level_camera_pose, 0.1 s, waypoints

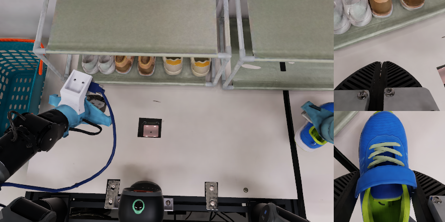R 419 611 137, 30 91 28, 69 0 -73, 61. L -188 620 216, 22 81 55, 93 0 -37, 0. Camera 846, 0 96 29, 100 0 0
R605653284530591528569500427061 L453655304522581555593500463000

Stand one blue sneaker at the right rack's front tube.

R598652289523589540586501449020 L453655304522581554593500462000
